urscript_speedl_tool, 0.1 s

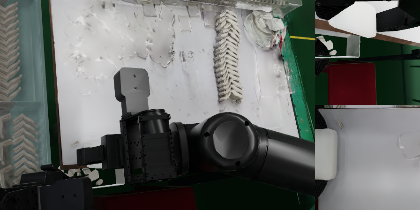R 212 687 120, -2 100 8, 99 1 15, 72. L 191 739 63, 75 64 17, 16 9 -98, 2. Camera 697, 41 86 30, 90 -43 0

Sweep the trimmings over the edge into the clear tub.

speedl(in_tool([0.006, -0.001, -0.016, 0.00, 0.00, 0.00]), a=5) # right
rq_move(167) # right
speedl(in_tool([0.000, 0.000, 0.000, 0.00, 0.00, 0.00]), a=5) # left
rq_move(255) # left
